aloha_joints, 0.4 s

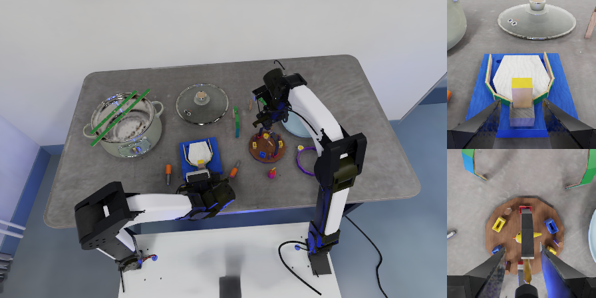R joints 16 110 104 -70 -3 -13, 403 -184 148, 18 10 -98, 49 -87 0, 30. L joints -68 95 43 -5 -62 -54, 264 65 91, 90 11 -42, 12 -99 0, 39. Camera -118 -3 891, 50 -2 -87, -7 -100 -2
[-1.191, 1.660, 0.752, -0.085, -1.089, -0.935, 0.44, 0.274, 1.916, 1.810, -1.217, -0.051, -0.231, 0.34]

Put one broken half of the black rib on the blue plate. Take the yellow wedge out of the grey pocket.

[-1.099, 1.710, 0.727, 0.121, -1.035, -0.784, 0.43, 0.264, 1.939, 1.736, -1.117, -0.049, -0.251, 0.34]
